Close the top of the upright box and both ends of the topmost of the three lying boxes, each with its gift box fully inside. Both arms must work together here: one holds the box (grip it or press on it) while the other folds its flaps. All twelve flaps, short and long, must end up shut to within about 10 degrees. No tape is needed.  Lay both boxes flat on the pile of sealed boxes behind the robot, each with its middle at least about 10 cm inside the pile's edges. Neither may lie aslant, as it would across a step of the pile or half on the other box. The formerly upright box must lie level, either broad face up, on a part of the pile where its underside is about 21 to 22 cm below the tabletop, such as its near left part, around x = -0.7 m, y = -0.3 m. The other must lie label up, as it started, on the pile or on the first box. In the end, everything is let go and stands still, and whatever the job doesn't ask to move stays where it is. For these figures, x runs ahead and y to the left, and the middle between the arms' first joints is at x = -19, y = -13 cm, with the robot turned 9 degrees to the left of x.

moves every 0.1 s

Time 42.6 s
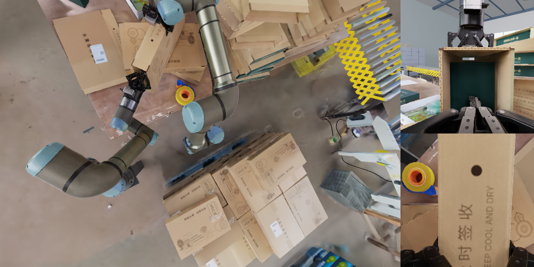C578 R495702388500600501407500538074 L477711343538499592592496462000

R500504500 L501499503
R500504500
R499504500
R499504500
R499504500
R499504500
R499504500
R499504500 L496499489
R499504500 L491497477
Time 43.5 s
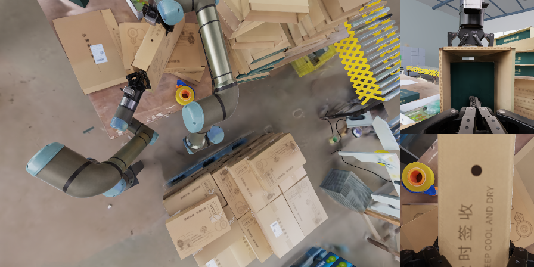C578 R495702388500600501407500538073 L476711342539499592592497461000

R500504500 L486490465
R500504500 L485483463
R499504500 L487469469
R499504500 L489458478
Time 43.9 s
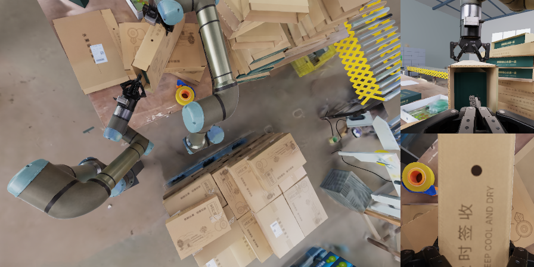C578 R495702388500600501407500538074 L471703330539499592592497461000

R499504500 L494448490
R500504500 L497446497
R500504500 L501456507
R499504500 L503467513
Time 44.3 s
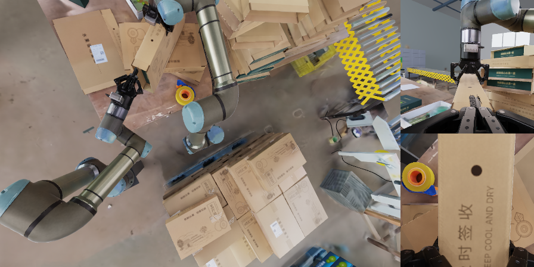C578 R495702388500600501407500538074 L470686330538499592592497462000

R499504500 L506488518
R499504500 L508500520
R500504500 L506518515
R500504500 L505526510
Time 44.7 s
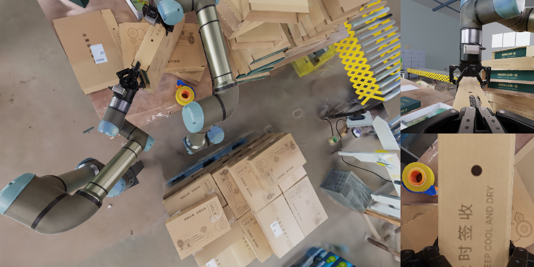C578 R495702388500600501407500538074 L473687336538499592592496462000

R499504500 L504530508
R499504500 L505527510
R499504500 L504520510
R500504500 L504515509
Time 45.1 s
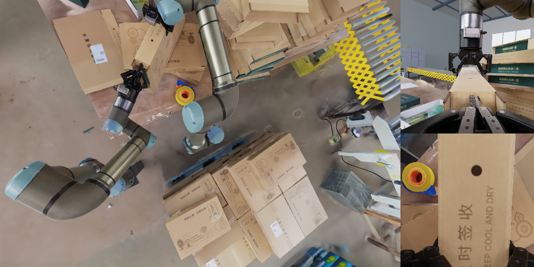C578 R495702388500600501407500538074 L475696339538499592592497462000

R500504500 L500512499
R499504500 L496513490
R499504500 L493526480498500501500
R499504500 L493536479496500501500
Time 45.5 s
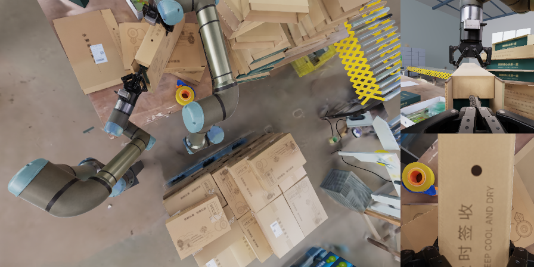C578 R495702388500600501407500538074 L473703335539500592592497462000

R500504500 L494553479493500502500
R500504500 L495562483491500503500
R500504500 L497571487490500504500
R499504500 L499573490490500504500
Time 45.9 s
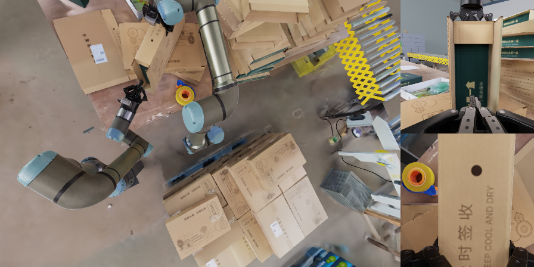C578 R495702388500600501407500538074 L472726330538512592592496462000

R499504500 L501575493490500504500
R499504500 L501575495490500504500
R500504500 L502575497490501504500
R500504500 L502574498490501504500
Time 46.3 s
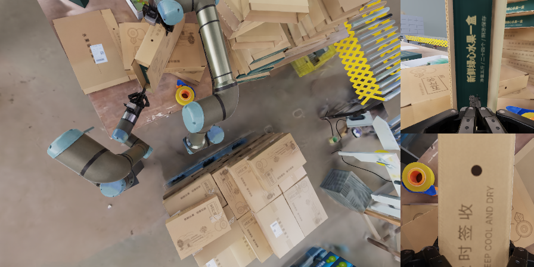C578 R495702388500600501407500538074 L472753328538525589592497462000

R500504500 L502569499491501503500
R499504500 L502565500493500503500
R499504500 L504550507497500501500
R499504500 L506538512
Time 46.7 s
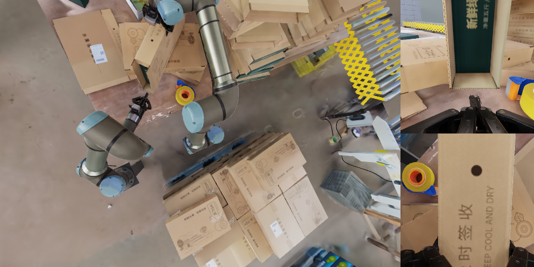C578 R495702388500600501407500538074 L474775329537533587592497462000

R500504500 L507515519
R500504500 L508502520
R500504500 L505482516
R499504500 L503471510
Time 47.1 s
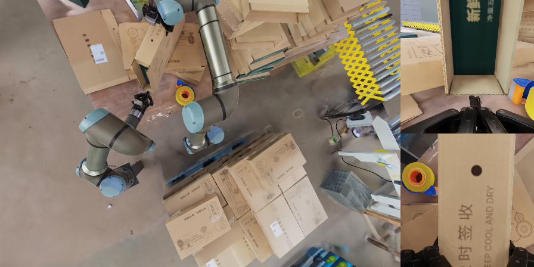C578 R495702388500600501407500538074 L476776335537533587592496462000

R499504500 L501467507
R499504500 L503471509
R500504500 L503478510
R500504500 L503481510
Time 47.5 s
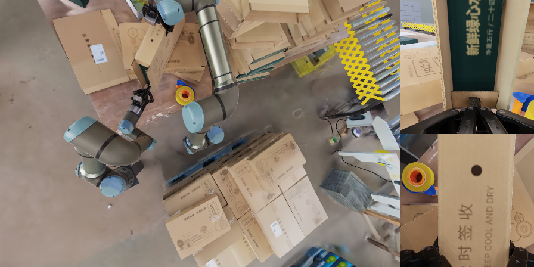C578 R495702388500600501407500538074 L477765338537533587592496462000

R500504500 L498485497502500499500
R499504500 L493485485504500499500
R499504500 L491480471509499497500
R499504500 L493473466512499495500
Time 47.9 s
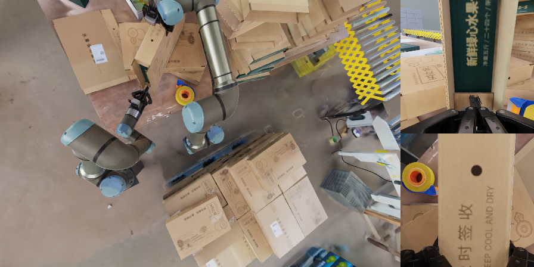C578 R495702388500600501407500538074 L475759333538526589592497462000

R500504500 L512463467516499493500
R500504500 L528458472517500494500
R500504500 L541458483516500494500
R499504500 L540461490514499495500
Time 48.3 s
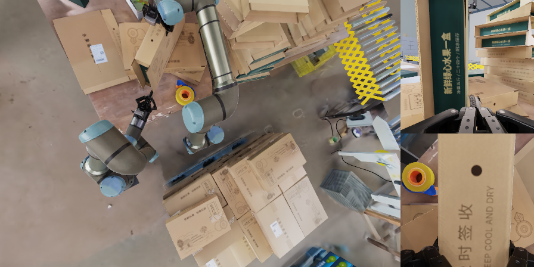C578 R495702388500600501407500538074 L485744323539504592592496462000

R499504500 L529477508508499497500
R499504500 L518490519503500499500
R500504500 L495501525
R500504500 L483501520
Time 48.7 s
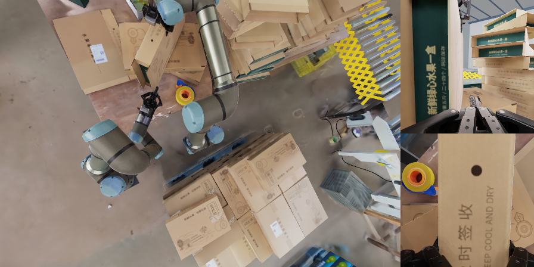C578 R495702388500600501407500538074 L489740329539499592592496461000

R500504500 L473502519
R499504500 L476501519
R499504500 L480501517
R499504500 L484501514
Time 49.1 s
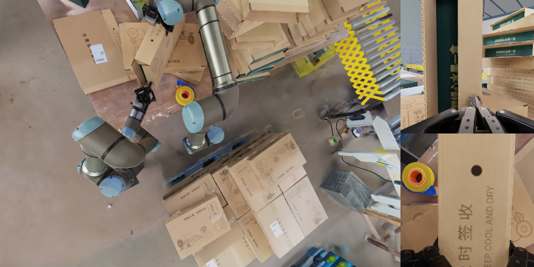C578 R495702388500600501407500538074 L482740335538499592592496461000

R500504500 L487500502
R500504500 L486499491
R500504500 L479496479
R499504500 L472493475
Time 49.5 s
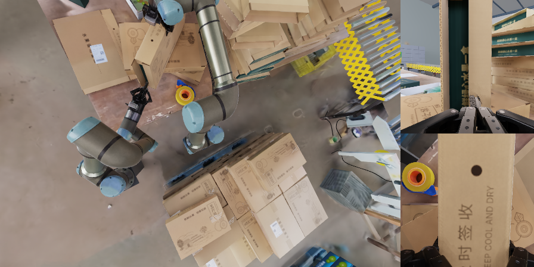C578 R495702388500600501407500538074 L476740334539499592592496461000

R499504500 L461491487
R500504500 L455491501
R500504500 L454492517
R500504500 L461492522
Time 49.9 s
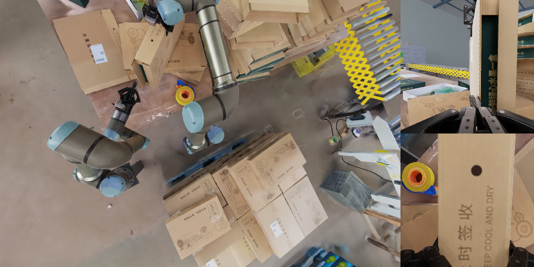C578 R495702388500600501407500538074 L460737334539499592592496461000

R499504500 L482495526
R499504500 L500497527
R499504500 L520500515
R500504500 L526499503
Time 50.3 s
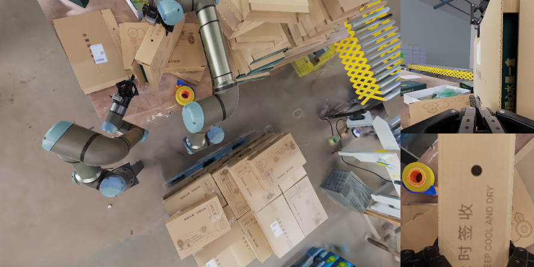C578 R495702388500600501407500538074 L460736341539499592592496461000

R500504500 L531500495
R500504500 L530498497
R499504500 L532497496
R499504500 L534497494
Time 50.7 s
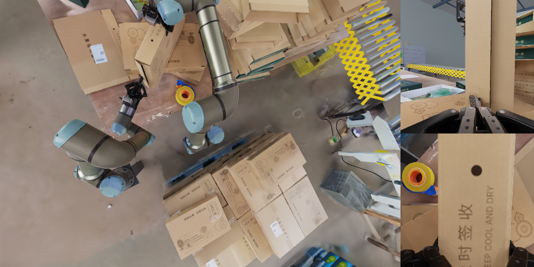C578 R495702388500600501407500538074 L472736340539499592592496461000

R499504500 L522498495
R500504500 L509499497
R500504500
R500504500
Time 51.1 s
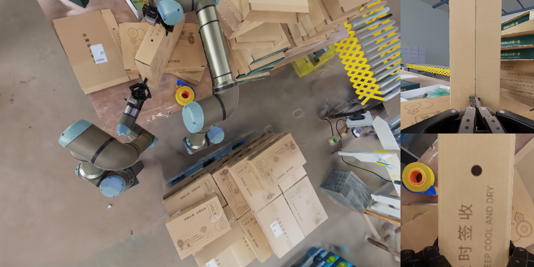C578 R495702388500600501407500538074 L476736339539499592592496461000

R499504500
R499504500
R499504500
R500504500
R500504500 L500500501
R500504500 L501500502
R499504500 L501500503
R499504500 L502501503
R499504500 L501501503
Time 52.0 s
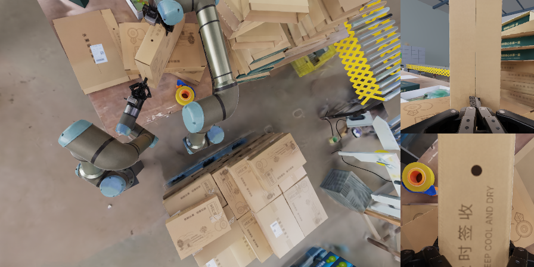C578 R495702388500600501407500538073 L476735339538499592592496462000

R500504500 L501501503
R500504500 L501502503
R500504500 L502502503
R499504500 L500500500
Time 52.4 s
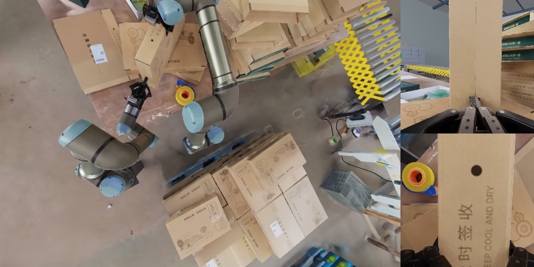C578 R495702388500600501407500538073 L476735340538498592592496462000

R499504500
R499504499
R499504499
R499504499
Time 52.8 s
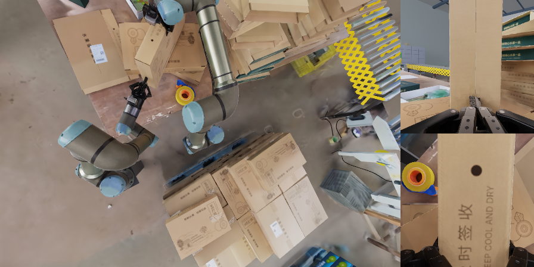C578 R495702388500600501407500538073 L476735340538499592592496462000

R499504500499500500515 L498501492
R499504500499500500515 L495502485
R499504499499500500515 L488500467498500501500
R500503499499500500508 L483498455495500502500
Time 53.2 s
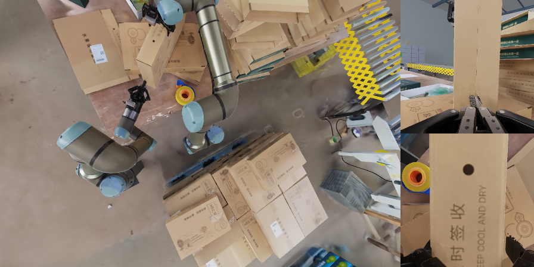C578 R495703388500600501407500538088 L473735332539501592592497461000

R501501503 L479495445492500503500
R502500507 L479494445491500503500
R505499513 L483495458493500502500
R506500516 L489496471495500502500
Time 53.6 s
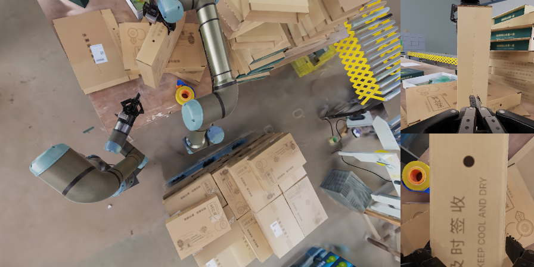C578 R496703390500600500407500538088 L466734315538511592592496462000

R506499516 L495499489
R505500513 L498499495
R503500507500500500463
R502500503500500500463
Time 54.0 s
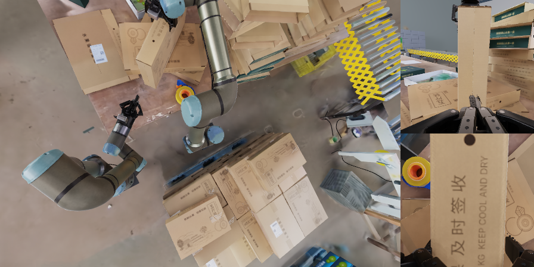C578 R497703394500600500407500538087 L465733313538513591592497462000

R500500501500500500464
R500500501500500500479
R500500501500500500478
R500500501500500500478
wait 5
R501500500
hold
hold
R500496500
R500493500
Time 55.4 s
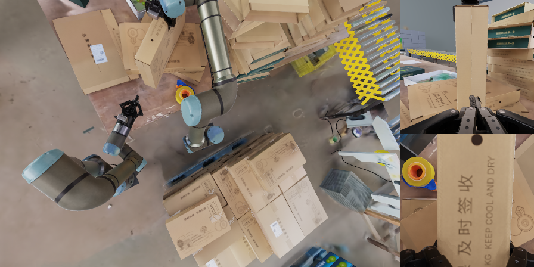C578 R497703394500600499407501538072 L465733313538513591592497462000

R500485500500497500490
R500478501501495501490
R500481501501482501490
R500489501501472501490
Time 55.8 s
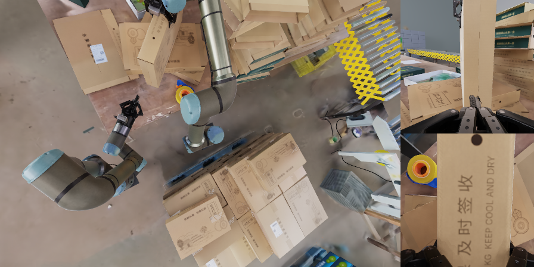C578 R497698394500600499403500525072 L465733313538513591592497462000

R500495500500463500490
R500495500501462500490
R500495500501461500490
R500496500501461500490
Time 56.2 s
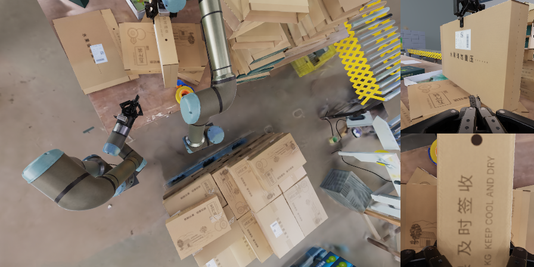C578 R497697395500600499403500477072 L465733313538513591592497462000

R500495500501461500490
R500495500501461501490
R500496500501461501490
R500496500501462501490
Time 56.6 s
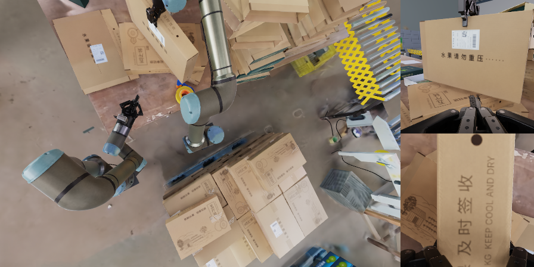C578 R497697395500600499422499438072 L465733313538513591592497462000

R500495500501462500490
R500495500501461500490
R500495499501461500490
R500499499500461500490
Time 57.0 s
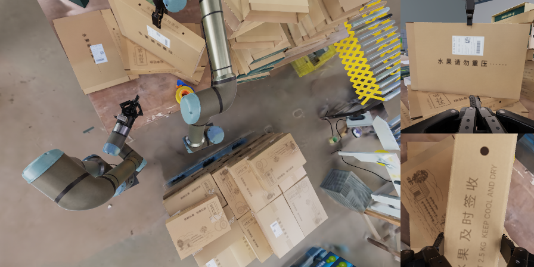C578 R497696395500600500460500408074 L465733313538513591592497462000

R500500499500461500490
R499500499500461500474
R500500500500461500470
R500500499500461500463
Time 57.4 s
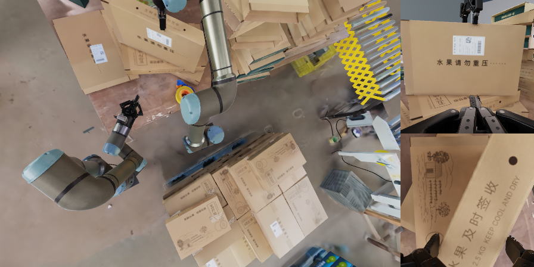C578 R497696395500600500508500400088 L465733313538513591592497462000

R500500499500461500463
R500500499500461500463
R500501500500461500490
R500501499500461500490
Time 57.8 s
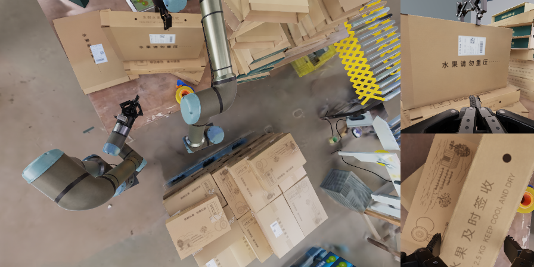C578 R497696394500600500545500411083 L465733313538513591592497462000

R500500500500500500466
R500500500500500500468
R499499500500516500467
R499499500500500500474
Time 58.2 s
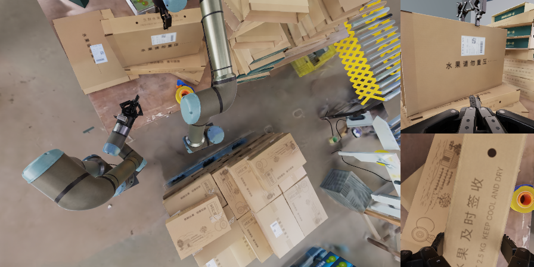C578 R497696395500600500545500411077 L465733313538513591592497462000

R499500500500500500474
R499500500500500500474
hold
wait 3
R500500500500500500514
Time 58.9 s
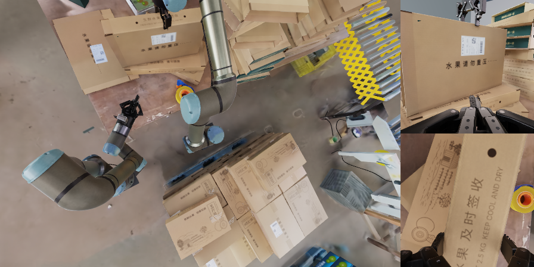C578 R497696395501600500545500411077 L465733313538513591592497462000

R500499500500500500512
R500499500500500500512
R500500500500500500507
hold
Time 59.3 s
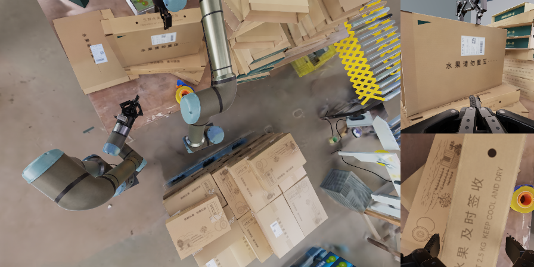C578 R497696395500600500545500411088 L465733313538513591592497462000

hold
hold
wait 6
R500501500500502500500
R500502500500504500500
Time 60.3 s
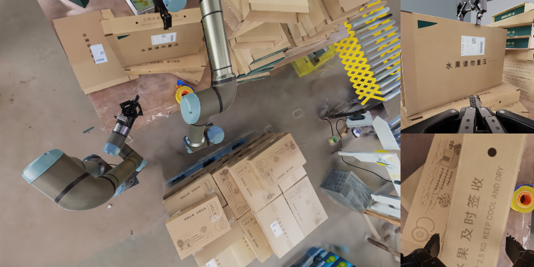C578 R497696395501600500545499411088 L465733313538513591592497462000

R501505501500510500500
R501507501500514500500
R501511501500514500500
R501513501501510501500
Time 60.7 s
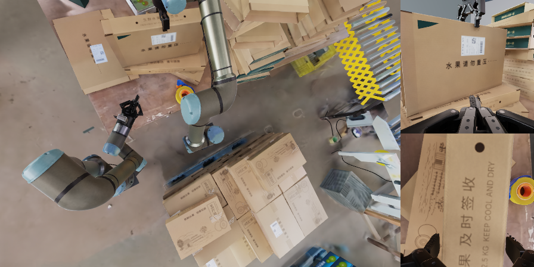C578 R497700395500600499530499405088 L465733313538513591592497462000

R501514501501505501500
R501513500
R500507500500500500462
R500503500500500500462
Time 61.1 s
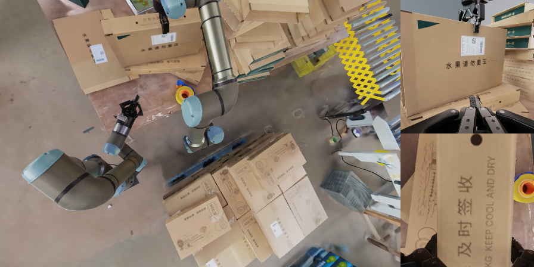C578 R498704395500600500527500404080 L465733313538513591592497462000

R500499501500500500464
R500500501500500500478
R500500501500500500478
R500500500500500500478
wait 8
R500496500
R500492500
R500486500500496500490
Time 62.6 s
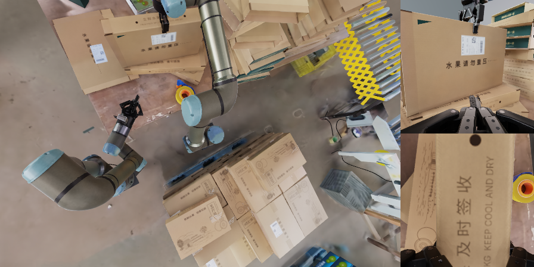C578 R498703395500600499527499404072 L465733313538513591592497462000

R500482501501492500490
R500486501501483500490
R500492500500477500490
R500496500500472500490
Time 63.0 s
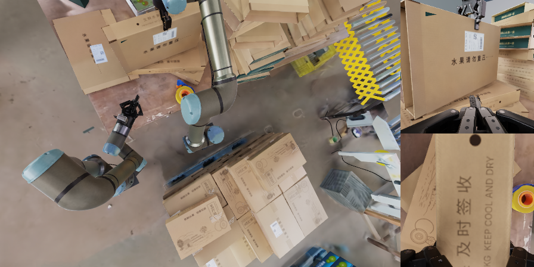C578 R498699395500600499544499410072 L465733313538513591592497462000

R500496500501471500490
R500497500501471501490
R500496500501471501490
R500495499501472501490
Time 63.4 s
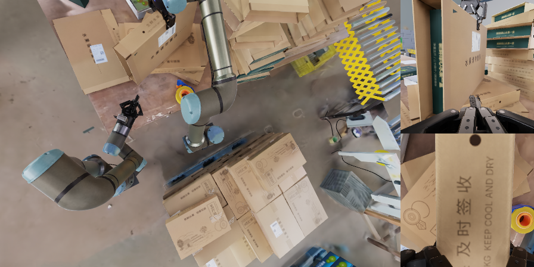C578 R498699395500600499576499436072 L465733313538513591592497462000

R500495499501472500490
R500498500501476500490
R500500500501480500490
R500506500501489500490
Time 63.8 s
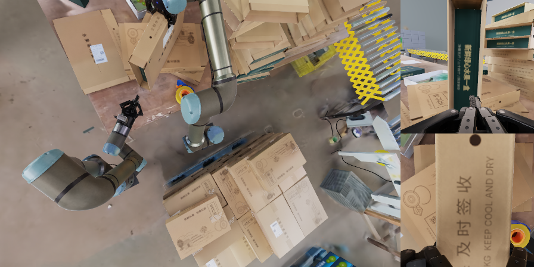C578 R498700395500600499592499460072 L465733313538513591592497462000

R500510499501496500490
R500509499
R500506499
hold
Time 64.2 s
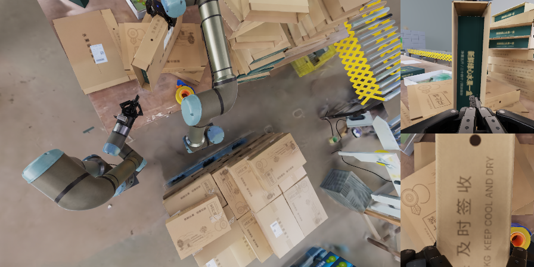C578 R498703395500600500592499461072 L465733313538513591592497462000

hold
hold
hold
L499489505502500501500
L498479511504500502500
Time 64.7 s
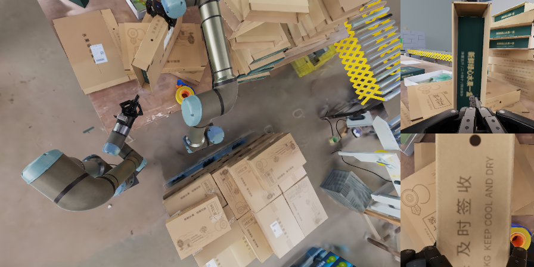C578 R498703395500600500592500461072 L465732314538512592592498462000

L500456517505500501500
L504444519505500499500
L507430520505500497500
L508431521506500498500
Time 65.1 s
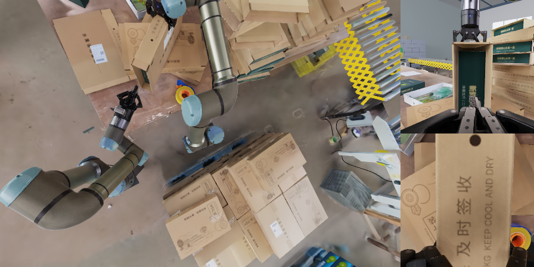C578 R498703395500600500592500461072 L466715320538507592592499462000

L507430521506500498500
L507434520506500498500
L507443520504500498500
L508452521503500499500
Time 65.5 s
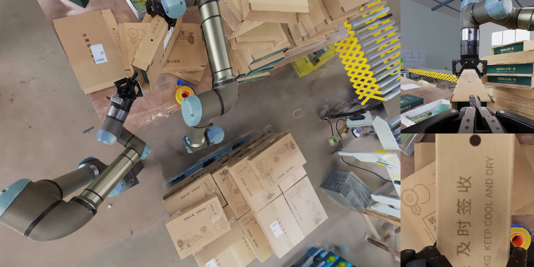C578 R498703395500600500592500461072 L470689328538500592592499462000

L508476523
L509493525
L507517519
L505526512
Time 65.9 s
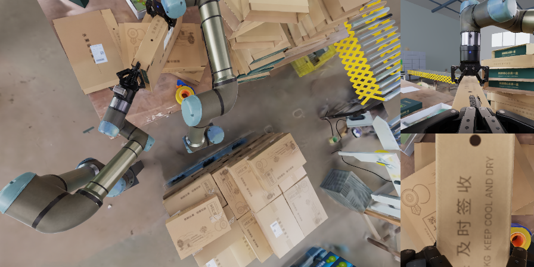C578 R498703395500600500592500461072 L473688336538499592592499462000

L503530508
L504527510
L504519510
L504515509
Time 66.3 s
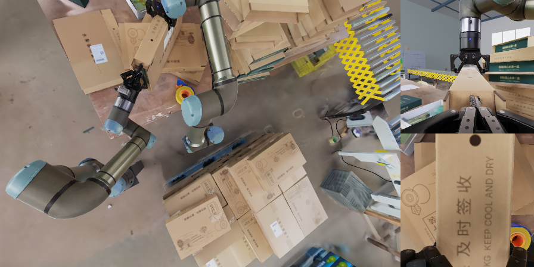C578 R498703395500600500592500461072 L474697339538499592592499462000

L500512499
L496513490
L493526481498500500500
L492536480497500501500
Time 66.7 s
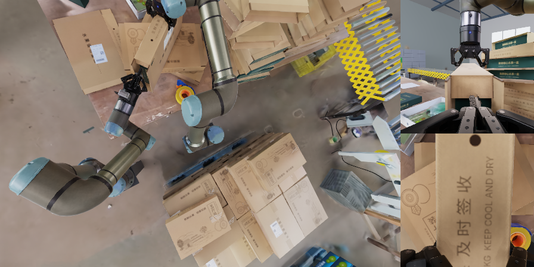C578 R498703395500600500592500461072 L473702337538499592592499462000

L493553481493500502500
L494562484491500504500
L496571488490500504500
L497573491490500504500
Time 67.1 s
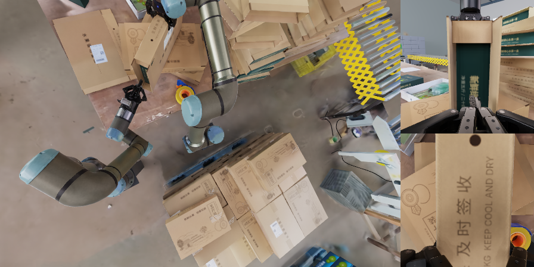C578 R498703395500600500592500461072 L471727330538512592592499462000

L498575495490500504500
L499575496490500504500
L500575498490500504500
L500574498490500504500
